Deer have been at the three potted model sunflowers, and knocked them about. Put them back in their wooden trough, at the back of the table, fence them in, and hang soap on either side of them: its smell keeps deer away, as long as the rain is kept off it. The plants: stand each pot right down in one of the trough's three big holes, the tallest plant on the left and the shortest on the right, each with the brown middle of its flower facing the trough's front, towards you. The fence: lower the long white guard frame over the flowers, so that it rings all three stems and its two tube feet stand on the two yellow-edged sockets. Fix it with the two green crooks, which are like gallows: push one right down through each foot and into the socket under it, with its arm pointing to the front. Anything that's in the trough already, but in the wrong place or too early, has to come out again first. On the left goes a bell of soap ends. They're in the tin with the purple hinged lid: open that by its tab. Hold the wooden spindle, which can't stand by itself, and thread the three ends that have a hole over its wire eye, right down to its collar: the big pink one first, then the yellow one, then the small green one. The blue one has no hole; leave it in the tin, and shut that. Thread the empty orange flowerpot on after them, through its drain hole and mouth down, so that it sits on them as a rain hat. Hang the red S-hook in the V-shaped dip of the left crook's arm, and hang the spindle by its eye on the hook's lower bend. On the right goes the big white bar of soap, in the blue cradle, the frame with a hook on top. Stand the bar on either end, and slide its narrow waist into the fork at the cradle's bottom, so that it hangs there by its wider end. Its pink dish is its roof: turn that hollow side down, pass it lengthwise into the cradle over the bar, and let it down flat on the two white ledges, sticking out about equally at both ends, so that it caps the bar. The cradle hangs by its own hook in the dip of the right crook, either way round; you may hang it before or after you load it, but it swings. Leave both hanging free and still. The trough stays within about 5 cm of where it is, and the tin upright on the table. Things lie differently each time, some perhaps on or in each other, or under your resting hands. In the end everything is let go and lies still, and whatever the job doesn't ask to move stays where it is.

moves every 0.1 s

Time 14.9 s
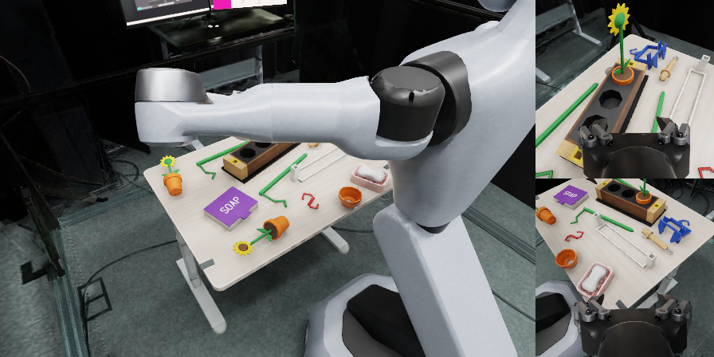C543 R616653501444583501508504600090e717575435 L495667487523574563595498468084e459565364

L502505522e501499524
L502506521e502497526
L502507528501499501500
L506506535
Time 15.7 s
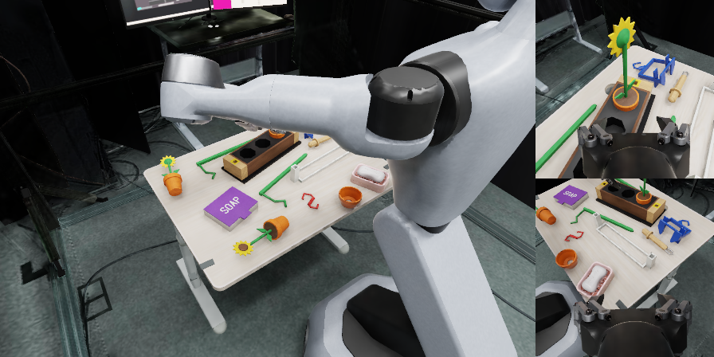C543 R616653501444583501508504600090e717575435 L501671508523572566595498468084e462568384

L501504522e507496524
L497505512
L499503510
L500502510
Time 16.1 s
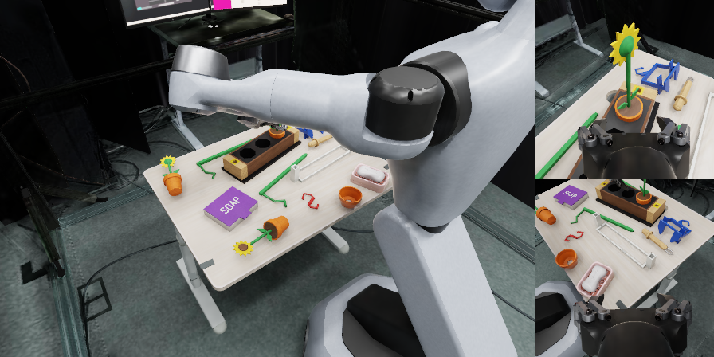C543 R616653501444583501508504600090e717575435 L501673514523571566595499468084e464568391

L502502509
L500502508
L500503507e504495511
L500502507501500500500e505493511
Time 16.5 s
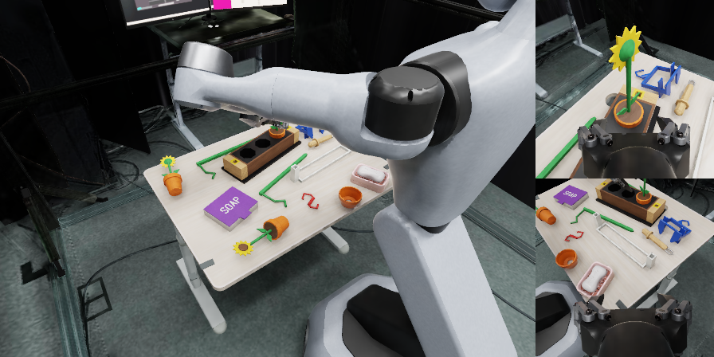C543 R616653501444583501508504600090e717575435 L502673517523571566595499469084e466568395

L499501506
L498502504
L499501502
hold
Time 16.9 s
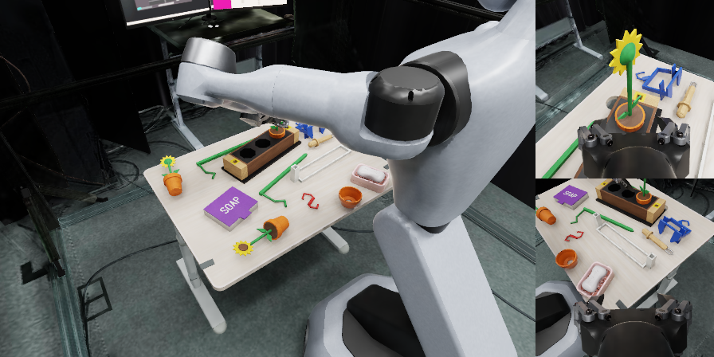C543 R616653501444583501508504600090e717575435 L503674519523570567595500468084e467568398

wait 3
L500512505
L502520509
L503517506
L501513506499499500500
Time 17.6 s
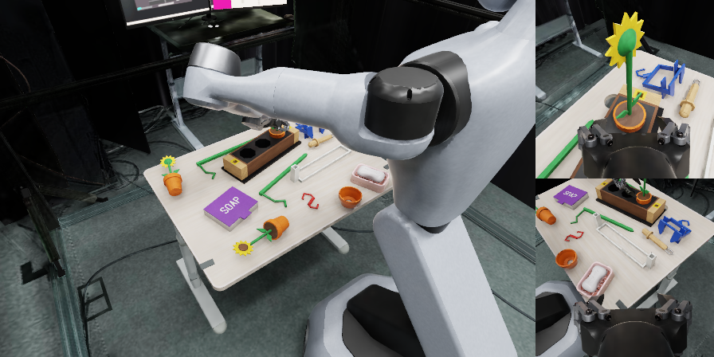C543 R616653501444583501508504600090e717575435 L503679521523571567595499468084e469571401

L500512507e508501515
L503512507e509500515
L500510505
L498506504
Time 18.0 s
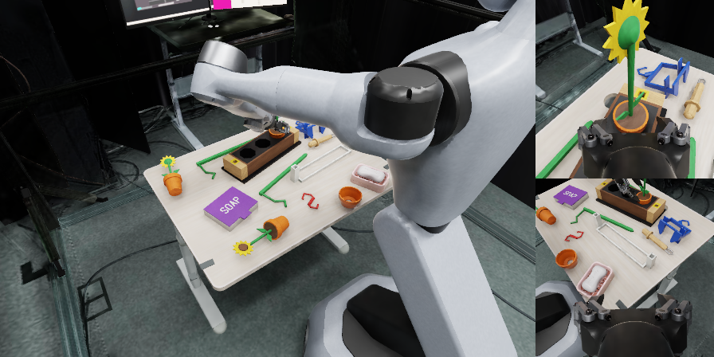C543 R616653501444583501508504600090e717575435 L504683524522571567595499469084e472572405

L500506503
L501505504e506497510
L502505505e507496512
L500505505
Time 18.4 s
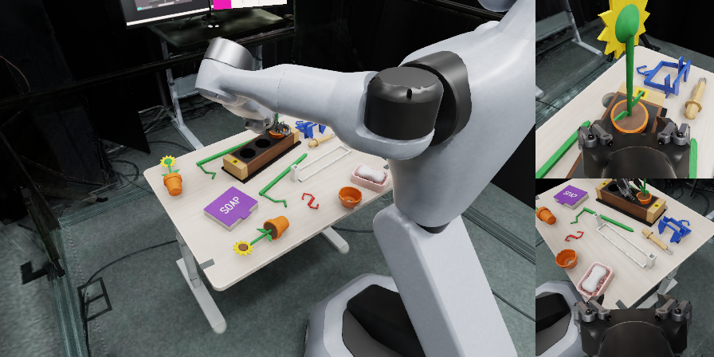C543 R616653501444583501508504600090e717575435 L505686525523571567595499469084e474572409

L499503505
L500502502
hold
hold
hold
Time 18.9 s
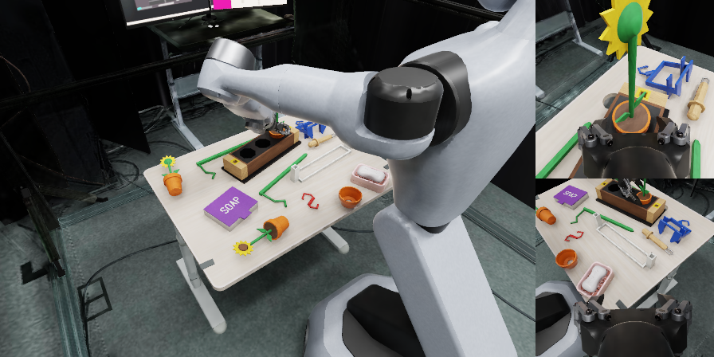C543 R616653501444583501508504600090e717575435 L505686526522571567595499469084e475572410

L500500500500500500460
L500500500500500500460
L500500500500500500460
L500500500500500500460
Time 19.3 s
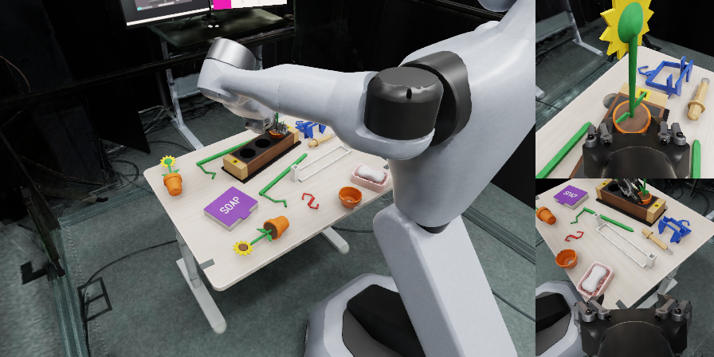C543 R616653501444583501508504600090e717575435 L505686526522571567595499469063e475572410

L500500500500500500460
L500500500500500500460
hold
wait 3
R490500496499496501460 L500488500
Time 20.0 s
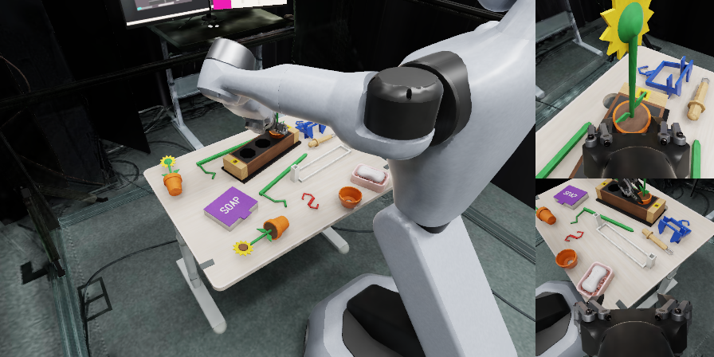C543 R615653501444583501507504600085e717575437 L505686526522571567595499469063e474571409

R481500492499491501460 L500476500
R473501488499487501460 L499466502
R469501486499486502463 L500463502
R478501490499490501475 L500472502
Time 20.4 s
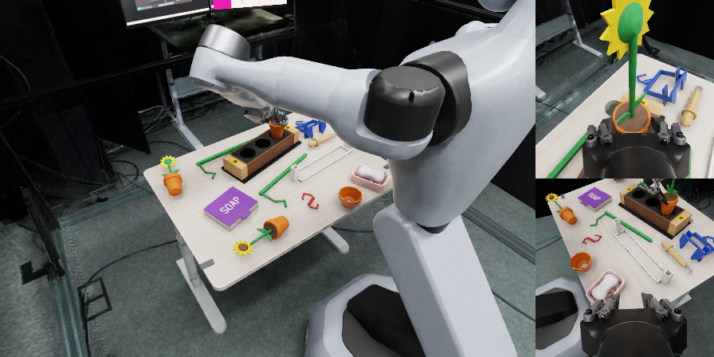C543 R605653496443581490491505599038e714572447 L505676525522572566595499469063e472565407

R478501491499489501487 L501472498503504500490
R471500489499486502500 L502468491505507499490
R476500491500489501500 L499471493505506500490
R477502491499489501500 L502475489505508500490
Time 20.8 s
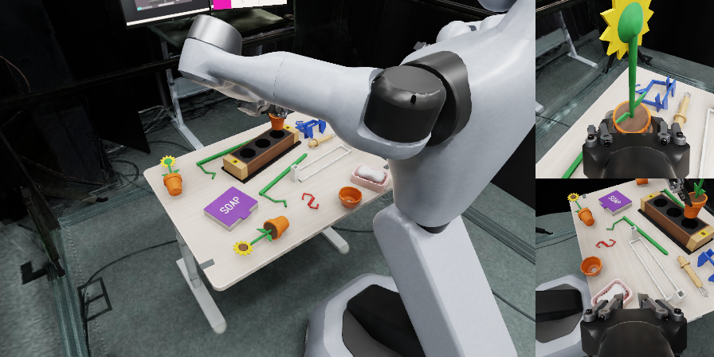C543 R594653492444580479472506596025e707566462 L506664523529567568592500460063e469559401

R471501488499486501500 L506473484507512499490
R477502491499489500500 L500478487506509499490
R478502490499489501500 L500480486505510499490
R473503488499487501500 L505476482506513499490
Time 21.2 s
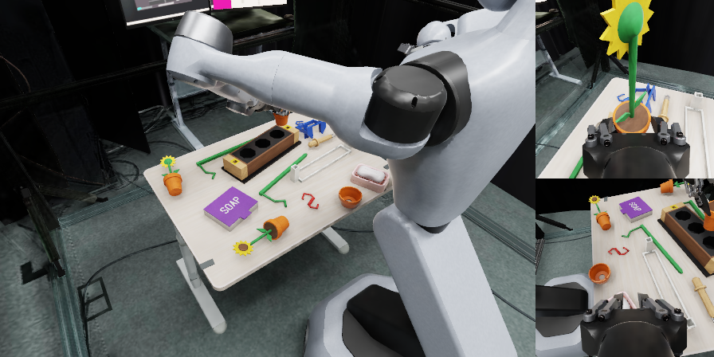C543 R582653487447578467455507589025e697560476 L508656516542561567584502445063e466556394

R477502490499489501500 L499480486505509499490
R477501491499489501500 L501486484504510498490
R472501489499487501500 L504487478503513497490
R475501491499489501500 L497490482502509498490
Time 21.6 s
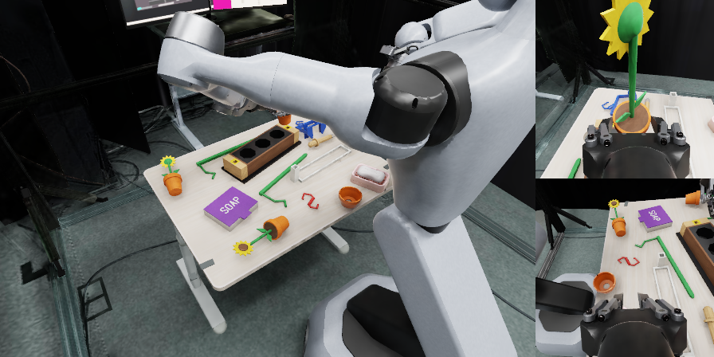C543 R571653482453577457439507579025e682556489 L510650508555556562574502432063e464554388

R477502491499489501500 L498495482501509497490
R472502489499486502500 L503498475500513496490
R475500491499488502500 L499502479500509497490
R476501492499489501500 L498506479499509497490
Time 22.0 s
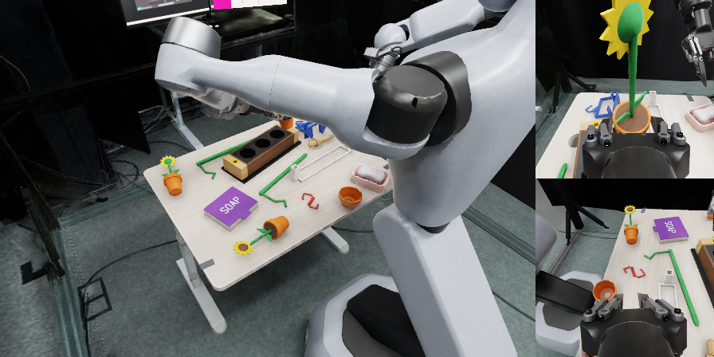C543 R561653478459575448426507567025e667555497 L511650498568552552562498421063e463556386

R471501490499487501500 L503509472497512495490
R475500491500489501500 L500509479497509496490
R476501493500490501500 L501511479496509496490
R472501490499487502500 L504514474496512496490
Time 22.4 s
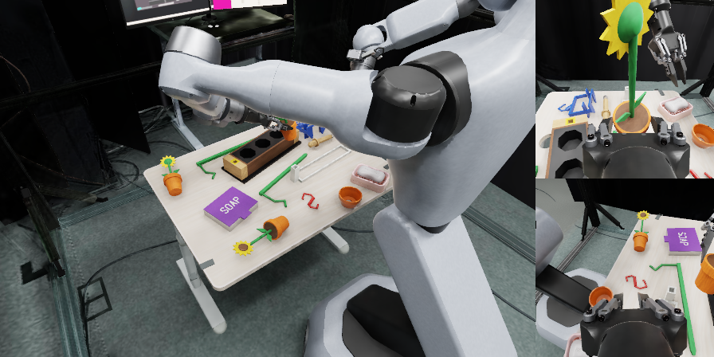C543 R552653474467574442417506555025e653555502 L513653488577550539549491414063e463559388

R475501491499489502500 L502513479497509497490
R482501496499493501500 L505513480497508497490
R485501496499494500500 L509515476498510497490
R484500495500494501500 L510517475498511497490
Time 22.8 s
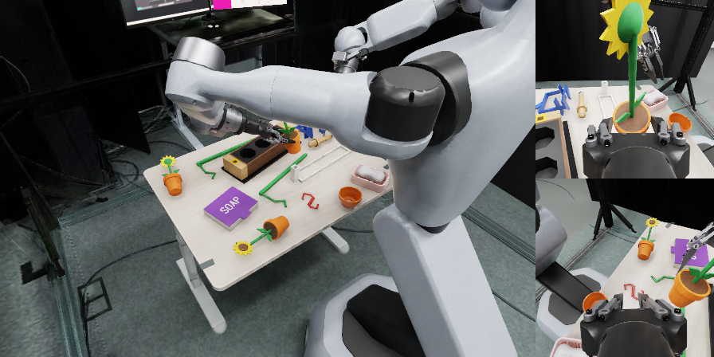C543 R543654471474573436410505543025e640557505 L515659478585548524535485408063e464565391

R491500498500497501500 L514519478501510499490
R498501500 L519520482505509502490
L524520480505509502490
L516511487503505500490
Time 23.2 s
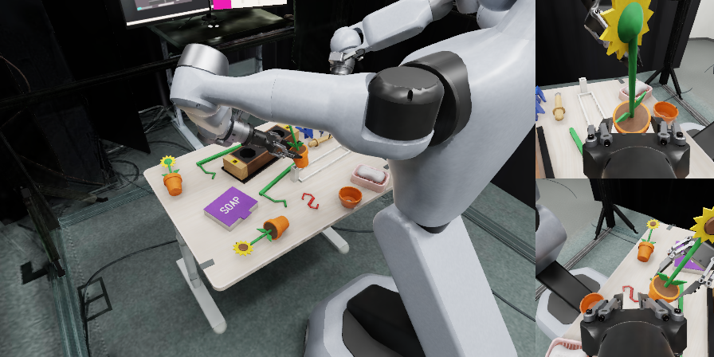C543 R541654470475572435408505540025e637557505 L522667469587548514522489403063e465569393

L519510493506503503490
L525514496511502506490
L526509494509503504490
L522507495508502503490
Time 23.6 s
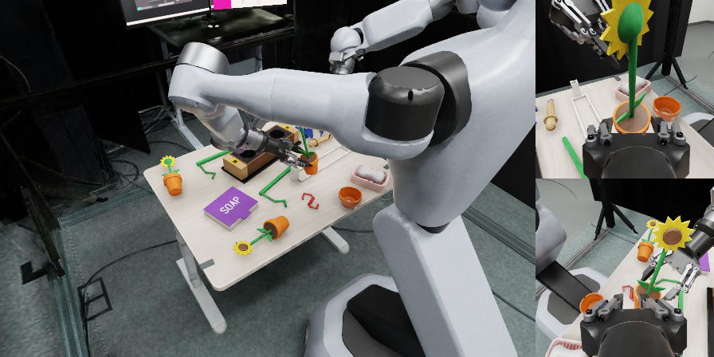C543 R541654470475572436409505540025e637557505 L531673466584552517518503402063e465568392

L518506499509501504490e496504489
L518505497507501503490e496506488
L515503500506500502490
L511501501505501501490
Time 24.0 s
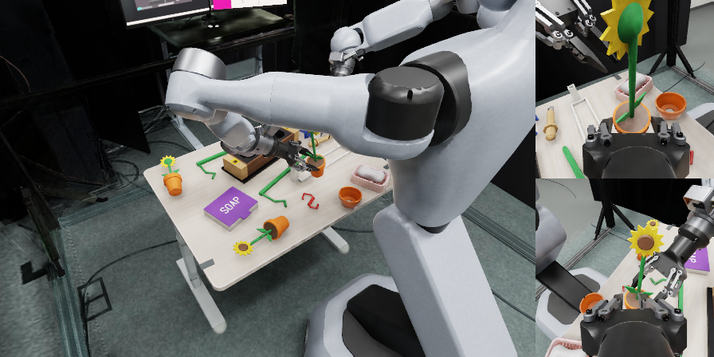C543 R541654470475572436409505540025e637557505 L537676466582554521516514402063e464569389

Re497495500 L509501500504500501490
Re496495500 L507501501504500501490
L507501499503500501490
L506501500503500501490
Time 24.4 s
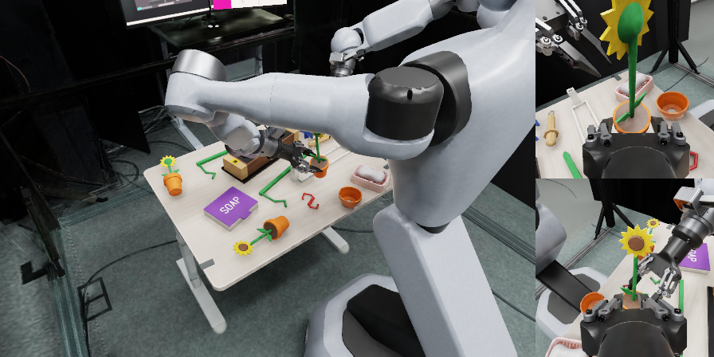C543 R541654470475572436409505540025e636556505 L539677466581554523516518403063e463569388

R499498500 L507502500502500501490
R499498500 L506502500502500501490
L505501500502501501490
L503500500
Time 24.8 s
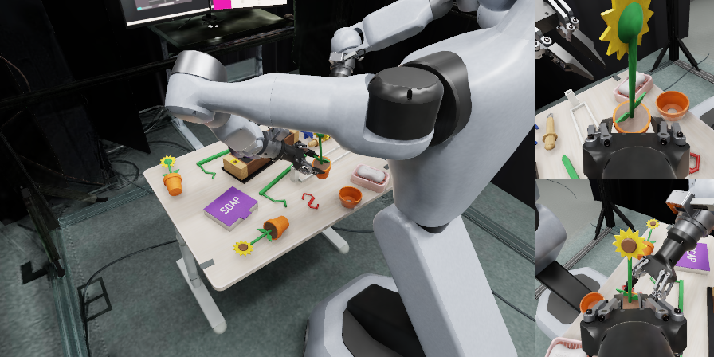C543 R541654470475572436409505540025e636556505 L541678465580555524515521403063e463570388

L501499501
L501499501
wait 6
R498508493
R496515486
R497519481
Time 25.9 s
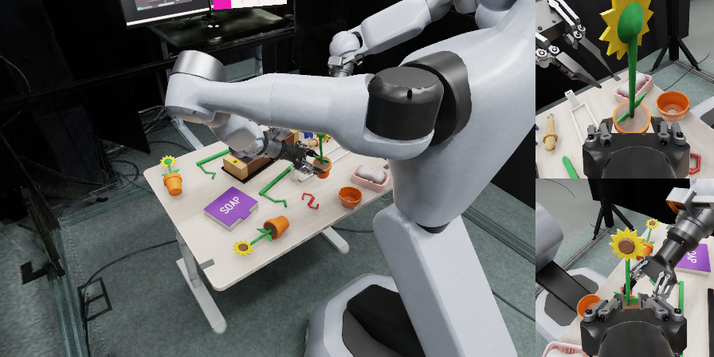C543 R540657467475572436409504541025e635557505 L542678465580555524515522403063e463570388

R498517483499500499500
R499514486
R499512489
R499510491
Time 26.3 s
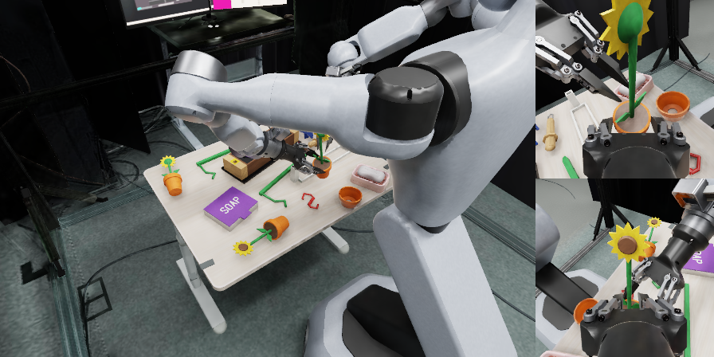C543 R538661463475572435409505541025e632560505 L542678465580555524515522403063e463570388

R500508493
R501506495
R500505495
R500506495
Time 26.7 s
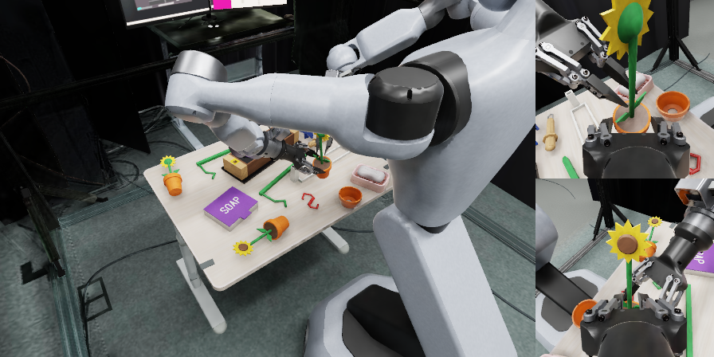C543 R538664461475572435409505541025e631561505 L542678465580555524515522403063e463570388

R500506494
R500506494
R500505495
R501504497
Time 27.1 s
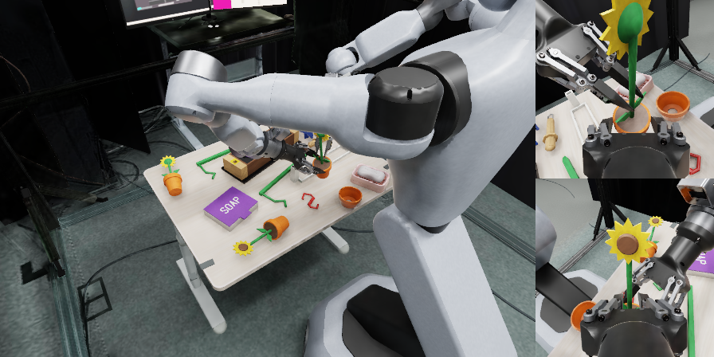C543 R537665459475572435409505541025e630562505 L542678465580555524515522403063e463570388

R502503498
R501502499
R501502499
R501502499
R501502499
R501501499
hold
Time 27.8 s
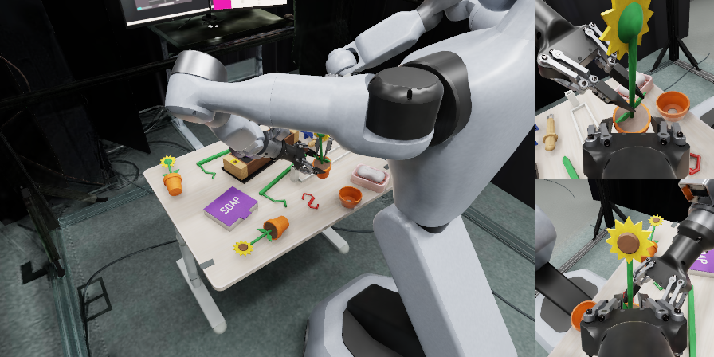C543 R537666459475572435409505541025e630562505 L542678465580555524515522403063e463570388

hold
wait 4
R500500501500500499475
R500500501500500499475
R499500501500500500485
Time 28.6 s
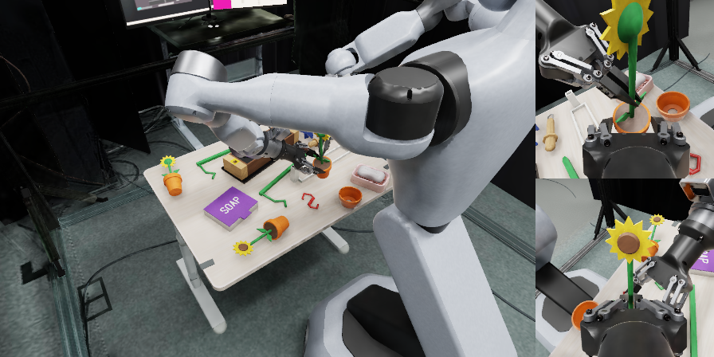C543 R538666459476572435409506540008e630562505 L542678465580555524515522403063e463570388

R500500500500500500492
R500500500500500500492
R500500500500500500492
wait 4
L500500500500500500516
L500500500500500500516
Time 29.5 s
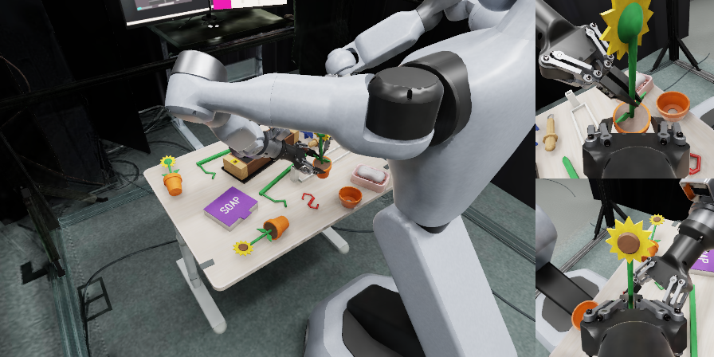C543 R538666459476572435409506540008e630562505 L542678465580555524515522403069e463570388

L500500500500500500514
hold
hold
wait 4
L493495498
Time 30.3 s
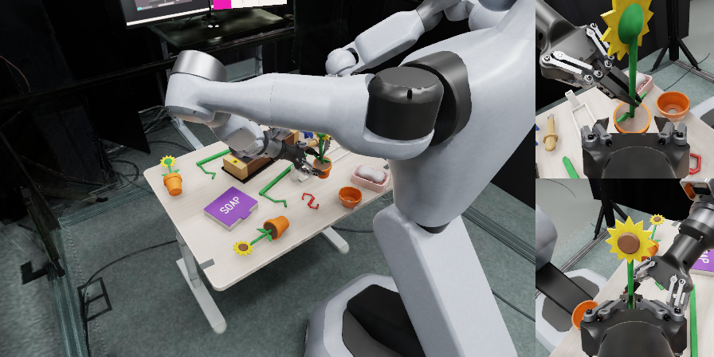C543 R538666459476572435409506540008e630562505 L541678465580555524514522403077e463569388

L485489495
L481477495
L484470494
L489472496
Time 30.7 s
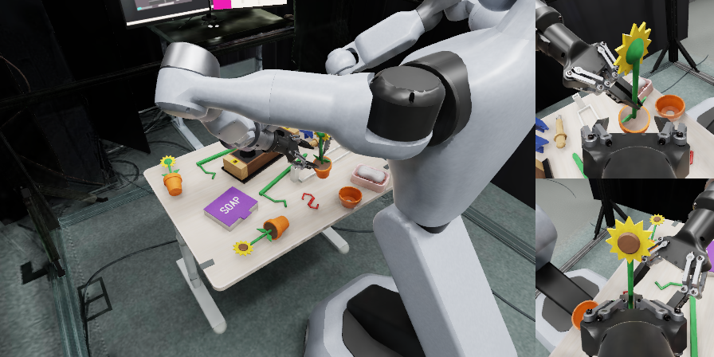C543 R538666459476572435409506540008e630562505 L535668464580555525514522404077e461564381

L485476492500496499500e493492469
L480476488499493499500e493494459
L479475489499493499500
R497498499500504501492 L478481488500490498500
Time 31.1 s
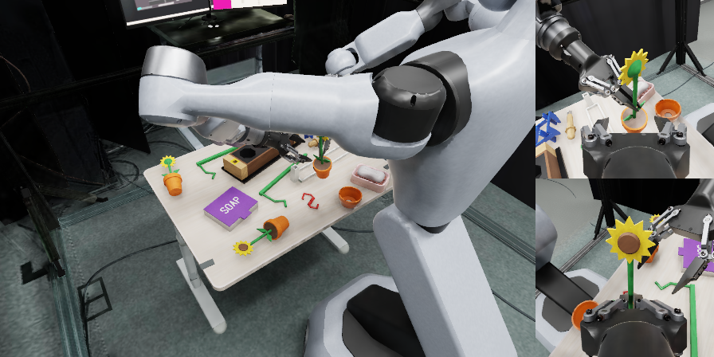C543 R537666459475572436409505541008e630562505 L527659460578554532524521405077e459560368

R494497498500508502492 L472491483499486497500
R497498498499506501492 L479499484498489498500
R495497496499509501492 L481499486498489498500
R491496495499514503492 L475496484498486497500
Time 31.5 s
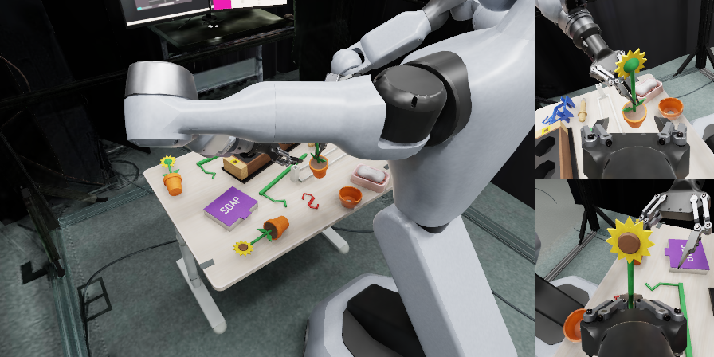C543 R534664459464571440416503554008e635562505 L517657455573552544541518411077e459560352

R497496494499510502492 L478500485498488498500e504505463
R495496493499510502492 L480499486499489498500e507505464
R489495495499514503492 L476496484499486497500
R495497494499510501492 L480499486498489497500
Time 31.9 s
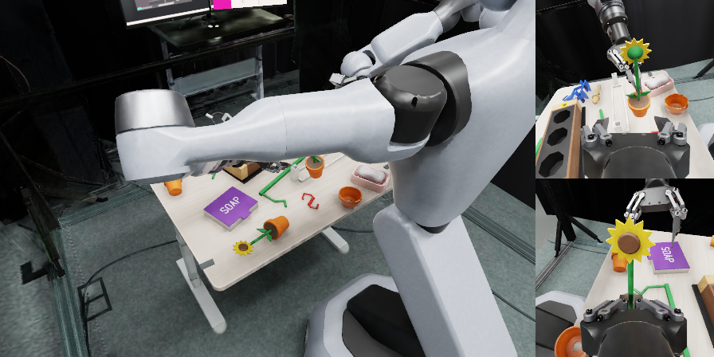C543 R530663458452569447426500567008e642563505 L507656449565551556557515419077e462561336

R494496496499510501492 L481498486499489497500
R487494500499515503492 L475497483499486497500
R492497499499511502492 L479499485498488498500
R492497498499510502492 L481498487498489498500
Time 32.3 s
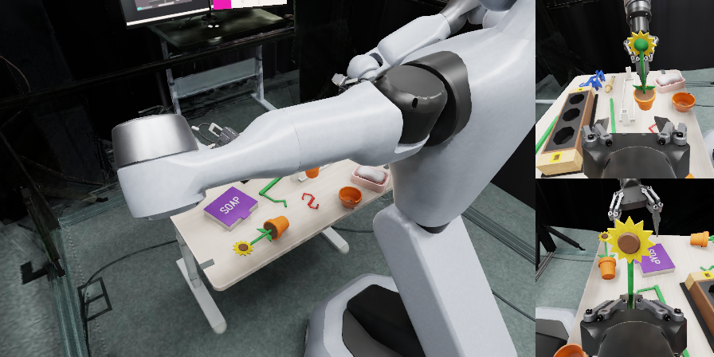C543 R525661458441567456439498579008e646565504 L498656443557550565570512430077e466562323

R485494504499514503492 L475496485499486497500
R491496501499510502492 L479498486499489498500
R489496502499510502492 L481498486499489498500
R483495508499515502492e498501500 L475496484499486497500
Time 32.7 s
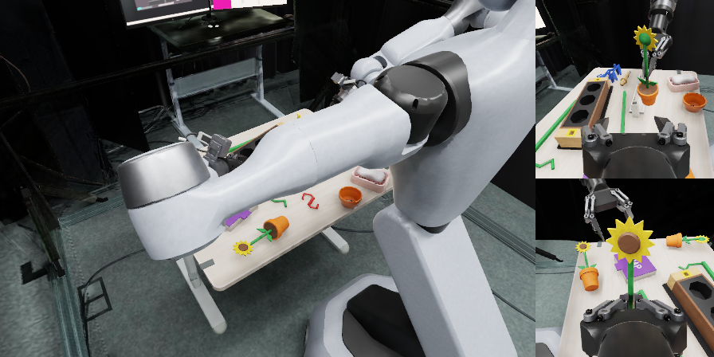C543 R520659461432565466452497588008e648567504 L491655439548550572580509441077e472564313

R488496504499510502492e496498501 L479498487499489497500
R488496503500509502492 L480496488499489498500
R481495511499515502492 L474495485499485498500
R487496504499510502492 L479497487499489498500
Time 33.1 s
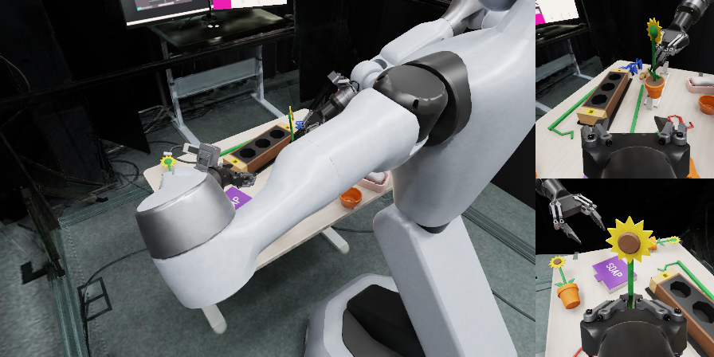C543 R512656465424562481472496596008e645568504 L479654432534550580591504459077e481566301

R485497505499510502492 L480497488499490498500
R478497513499515503492e482501502 L473496485499486497500
R485497506500509502492e482495502 L480498487499489498500
R485499509500510501492 L486497491500492499500
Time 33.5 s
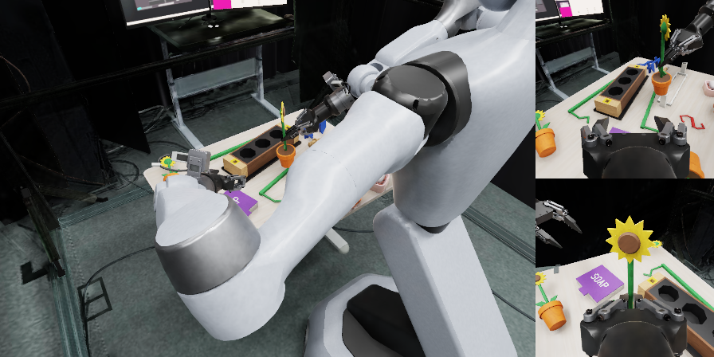C543 R505655470420560494489496599008e640569505 L470653427522551583596501473077e487568295

R476499519499516503492 L485497491500491498500
R482499510499509502492 L490500492499494498500
R483502512500509502492e478498500 L498500497
R476502521500514503492e470499500 Le503504498
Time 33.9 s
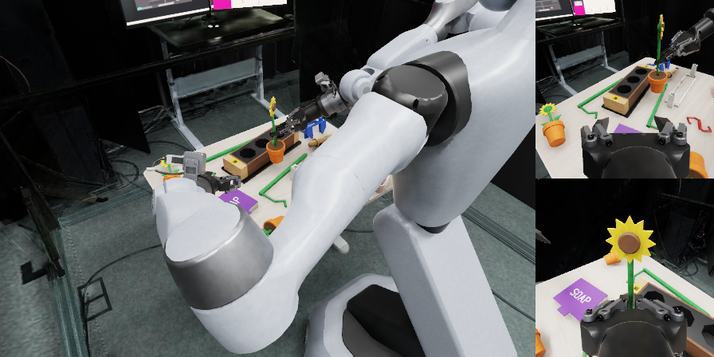C543 R497654476418556508508497600008e632571505 L467652425518551584598500479077e490568292

R480502515500510502492 Le503504498
R481504519500510501492
R476505523500513502492 L502501499
R475504521500512503492e468501496 L502502498
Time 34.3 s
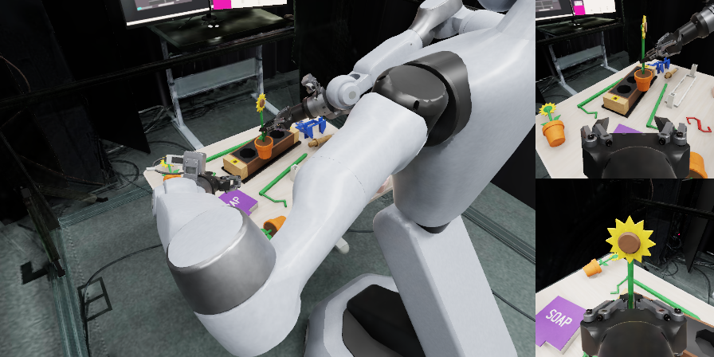C543 R487655484418554521524498597008e622574504 L467652425518551584598500479077e491569292

R478505520500511502492e468497495
R480504522501510501492
R483504519500509501492
R486504515500507501492
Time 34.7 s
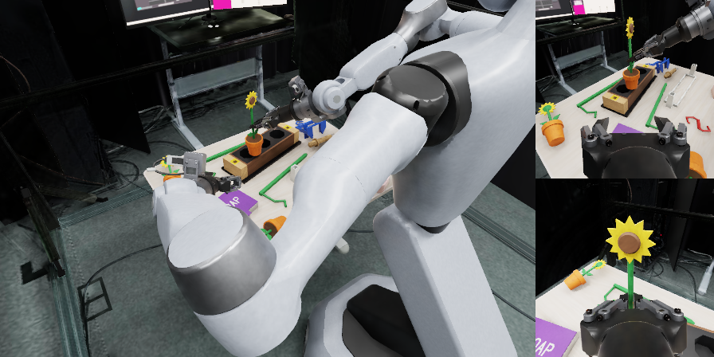C543 R480656490421552531536498593008e612575502 L467652425518551584598500479077e491569292

R490503510500505501492e483494496
R493503509500504501492e484491496
R493501509501503501492
R495502510501504501492
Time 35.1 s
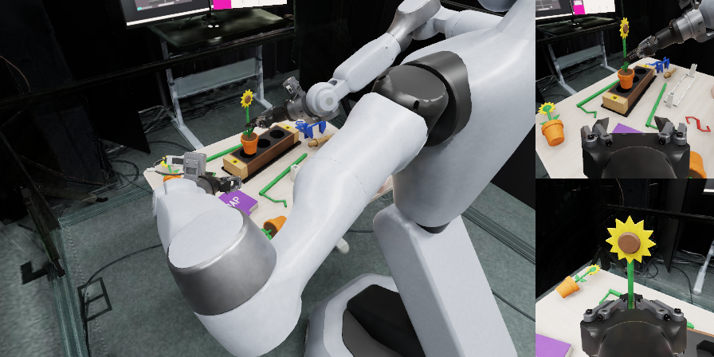C543 R476657494422551537542499591009e606573501 L467652425518551584598500479077e491569292

R496502507500503500492
R496503505500502500492e491496497
R495502505500503500492e490495497
R495501505
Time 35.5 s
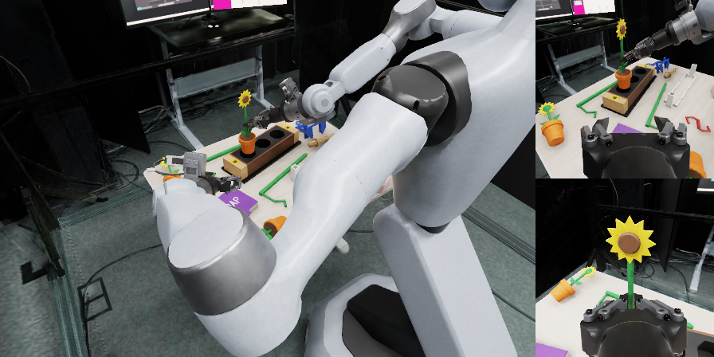C543 R474658495423551539545500589009e603573500 L467652425518551584598500479077e491569292

R496500506500502501492
R498500505
R500502501
hold
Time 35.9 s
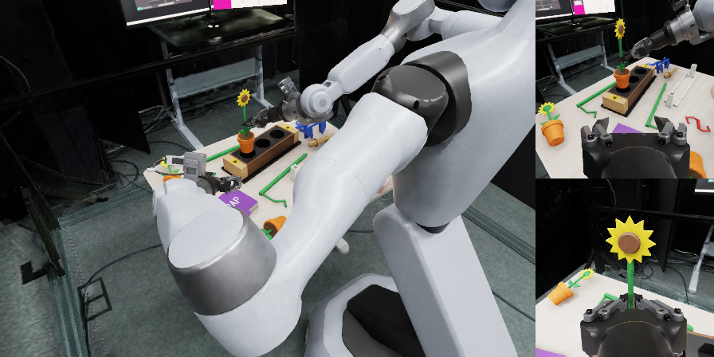C543 R473658497423550540547500588009e602574499 L467652425518551584598500479077e491569292

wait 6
R501508499
R501517498
R502522498
R501519499
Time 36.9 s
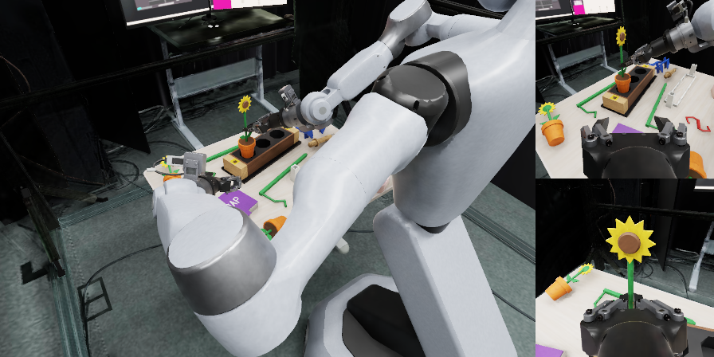C543 R474664496424550540547500588009e601577499 L467652425518551584598500479077e491569292

R500515501
R500508500e493497498
R500506500e493495498
R499505500
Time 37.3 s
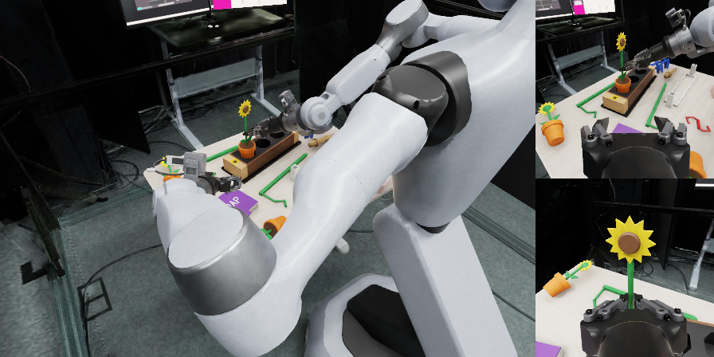C543 R474667496423550540547500588009e599578498 L467652425518551584598500479077e491569292

R500507501
R500508500
R500507499
R500507499
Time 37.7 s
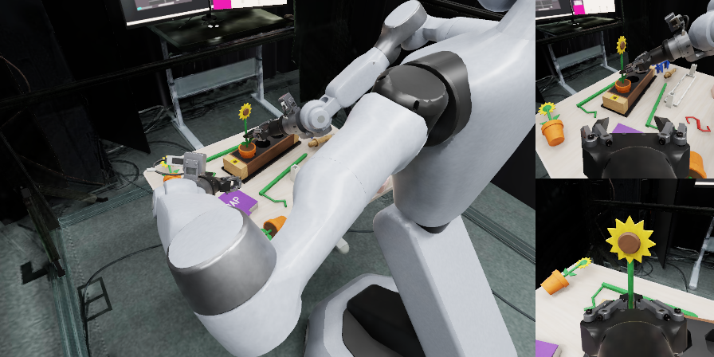C543 R474670496424550541547500588009e598579497 L467652425518551584598500479077e491569292

R500506499e495498498
R500503500e495496499
hold
hold
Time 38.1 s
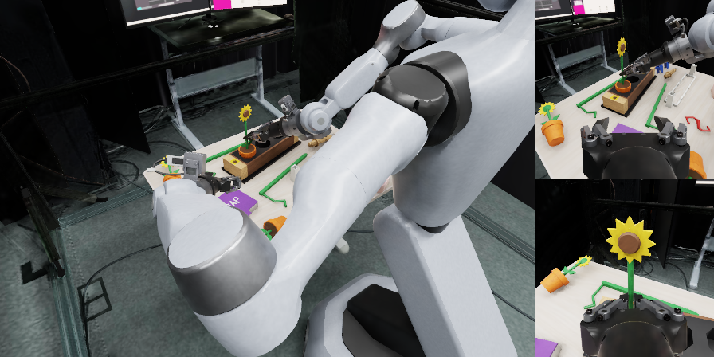C543 R474672496424550540547500588009e597579497 L467652425518551584598500479077e491569292

hold
hold
R500500500500500501516 L508509495499504501505
R500500500500500501516 L516519490497508502505
R501501500500500500513 L521526486495510501500
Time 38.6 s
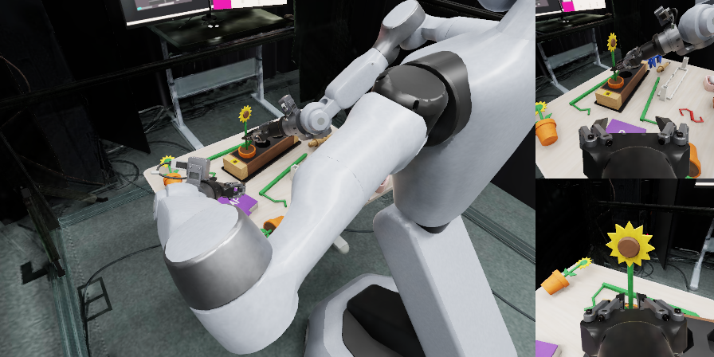C543 R473671496423549540547501588021e597579497 L471657422523553581596501472081e490569293

R501502499 L522526486496511501500
R501502499 L522527485496511502500
R507498497 L523527484495511502500
R512495494 L523527485495512501500
